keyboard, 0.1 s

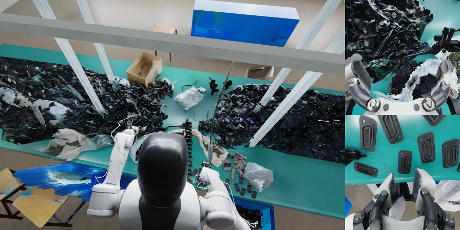R 225 1318 319, -1 99 12, 95 5 -32, 34. L -245 1138 674, 18 60 78, 98 0 -22, 120. Camera 1362, 1 83 56, 100 -1 0

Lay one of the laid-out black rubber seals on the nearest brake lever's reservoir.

R> f2 k1 e1 x1
